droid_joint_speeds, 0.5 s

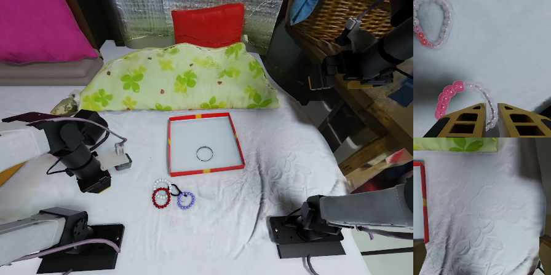R joints -12 77 97 -83 -6 -12, 278 -353 309, 47 0 -88, 1 -100 1, 94. L joints -12 64 37 -65 0 41, 138 282 65, -4 2 -100, -80 -60 2, 8. Camera -75 -1 556, 61 -6 -79, -5 -100 3

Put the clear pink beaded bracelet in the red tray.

[0.00, 0.00, 0.00, 0.00, 0.00, 0.00, 0.00, 0.02, -0.01, -0.01, 0.01, 0.01, 0.00, 1.00]
